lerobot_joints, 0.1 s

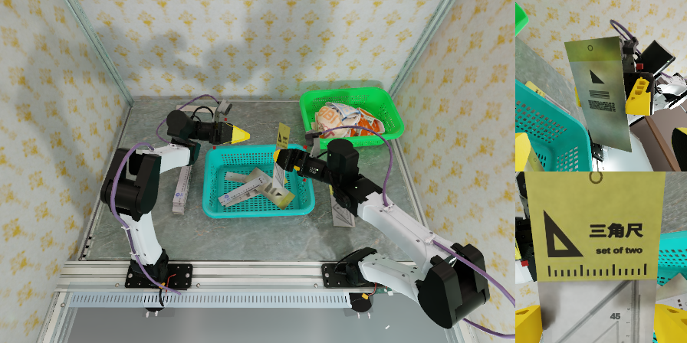R joints 26 64 41 4 -27 44, 292 -76 232, 55 78 -29, 35 -53 -77, 73. L joints -11 112 64 73 85 -79, 354 41 253, -17 -99 4, -58 13 80, 92. Camera -112 3 855, 50 -1 -87, 0 -100 0
{"right_j1.pos": 25.9, "right_j2.pos": 64.3, "right_j3.pos": 40.6, "right_j4.pos": 4.4, "right_j5.pos": -27.1, "right_j6.pos": 44.3, "right_grip.pos": 79, "left_j1.pos": -11.0, "left_j2.pos": 112.2, "left_j3.pos": 64.4, "left_j4.pos": 73.3, "left_j5.pos": 84.6, "left_j6.pos": -78.6, "left_grip.pos": 98}

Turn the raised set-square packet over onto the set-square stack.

{"right_j1.pos": 26.2, "right_j2.pos": 65.4, "right_j3.pos": 48.7, "right_j4.pos": -21.2, "right_j5.pos": -20.0, "right_j6.pos": 36.7, "right_grip.pos": 73, "left_j1.pos": -11.2, "left_j2.pos": 112.5, "left_j3.pos": 62.9, "left_j4.pos": 75.0, "left_j5.pos": 84.9, "left_j6.pos": -80.4, "left_grip.pos": 99}
